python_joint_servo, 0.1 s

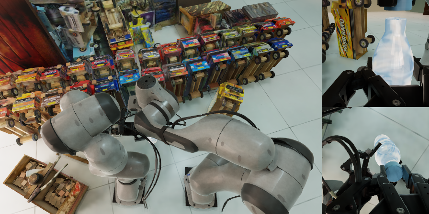R joints 46 -33 5 -150 3 117 -85, 228 88 283, 0 1 -100, -71 -71 -1, 30. L joints -1 -2 38 -170 -58 89 -10, 228 83 190, 9 -99 -8, -100 -9 0, 60. Camera -155 21 1142, 48 2 -88, 4 -100 0
right.servo_j([0.808, -0.576, 0.091, -2.615, 0.052, 2.047, -1.485])
right.gripper.move(0.030)
left.servo_j([-0.019, -0.035, 0.666, -2.964, -1.015, 1.559, -0.169])
left.gripper.move(0.060)

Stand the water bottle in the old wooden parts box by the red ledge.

right.servo_j([0.806, -0.572, 0.089, -2.631, 0.051, 2.067, -1.481])
right.gripper.move(0.000)
left.servo_j([-0.020, -0.031, 0.666, -2.963, -1.016, 1.557, -0.166])
left.gripper.move(0.021)
